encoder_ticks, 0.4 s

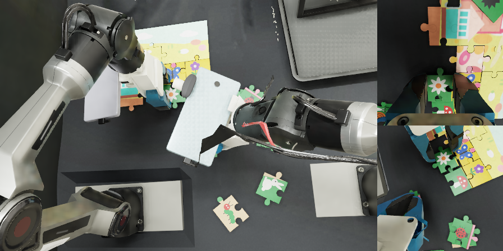R joints 67 81 -40 12 20 129, 139 64 34, 20 50 -84, 89 -45 -6, 0. L joints -23 88 -59 2 68 23, 241 143 23, 3 0 -100, 100 -4 3, 40. Camera 1 0 703, 23 14 -96, -9 -98 -16
2807,2969,1596,2180,2280,3514,0,1782,3046,1376,2068,2816,2308,40

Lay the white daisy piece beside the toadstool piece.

2807,2969,1596,2180,2280,3514,0,1792,3073,1358,2060,2819,2321,35
